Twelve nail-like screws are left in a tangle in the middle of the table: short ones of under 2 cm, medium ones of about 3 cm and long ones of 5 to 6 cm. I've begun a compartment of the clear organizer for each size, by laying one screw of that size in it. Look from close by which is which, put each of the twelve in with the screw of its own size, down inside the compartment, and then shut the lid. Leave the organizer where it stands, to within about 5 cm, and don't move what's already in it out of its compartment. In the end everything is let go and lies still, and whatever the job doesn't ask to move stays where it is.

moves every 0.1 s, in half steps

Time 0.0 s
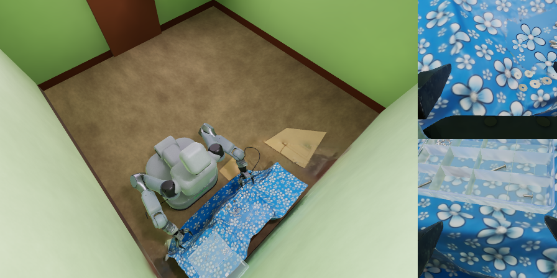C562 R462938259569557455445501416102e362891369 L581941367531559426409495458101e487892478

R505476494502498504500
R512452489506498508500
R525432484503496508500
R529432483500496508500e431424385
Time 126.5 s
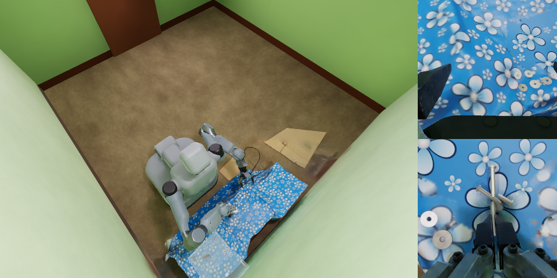C562 R545969319534594507520500402004e472843259 L581941367531559426409495458101e487892478

hold
R497502500
R497502500
R497490500
R497478500
R498454496
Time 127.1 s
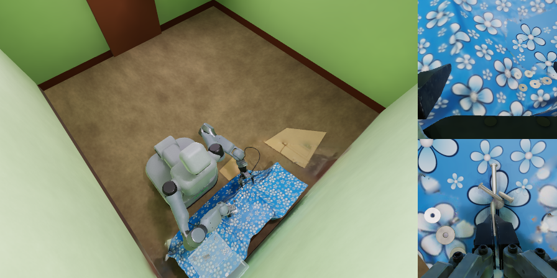C562 R544967319532594507520500402004e471841259 L581941367531559426409495458101e487892478

R498436490
R496432483
R493434481
R496460486
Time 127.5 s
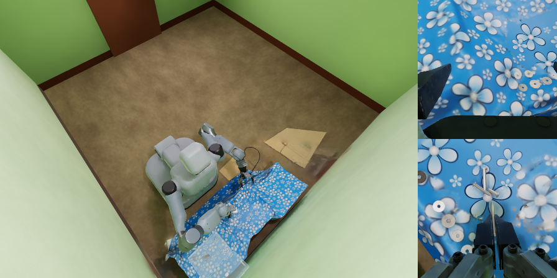C562 R543955315533594506520500402004e466833258 L581941367531559426409495458101e487892478

R503484497
R500496503
R501496501
R501496501
R501496501
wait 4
R485490478
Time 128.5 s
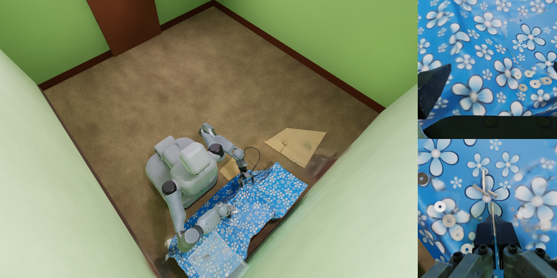C562 R543954315533594507520500402004e463831257 L581941367531559426409495458101e487892478

R468482458
R459480447
R458480451e451442501
R459480450e455436508
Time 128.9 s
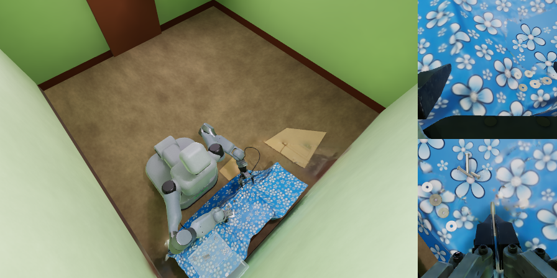C562 R535949306533594508520501402003e452824256 L581941367531559426409495458101e487892478

R458478441
R457480443
R457482449e447456509
R457484449e454450515
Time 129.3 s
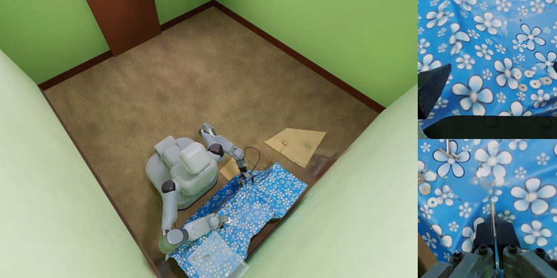C562 R527945295533594508520501402003e441816257 L581941367531559426409495458101e487892478

R457484443
R456486444
R456488447e451466516
R457490446e459464519
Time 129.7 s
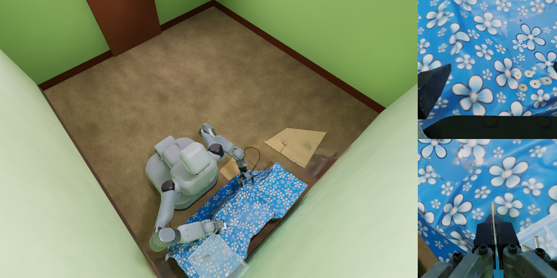C562 R518942285533594508521501402003e430810259 L581941367531559426409495458101e487892478

R456492442
R457498440
R457504443e465484512
R472504462e492480512
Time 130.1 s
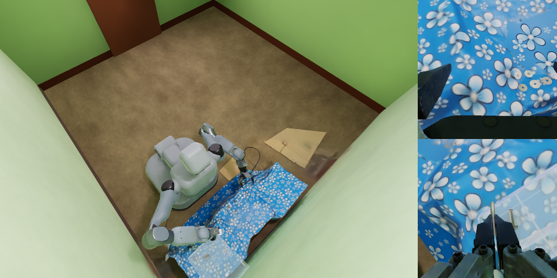C562 R511942275533594507520500402003e422807261 L581941367531559426409495458101e487892478

R481520473
R486534480
R483538483
R490534491
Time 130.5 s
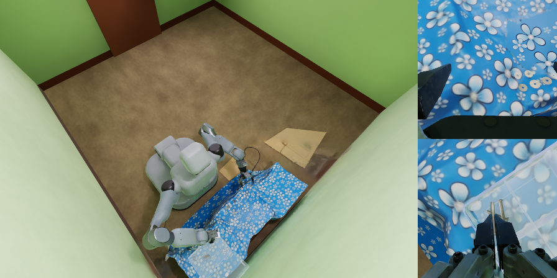C562 R508947271534594507520500402003e423808260 L581941367531559426409495458101e487892478

R494530497
R496526499
R497520497
R497516497
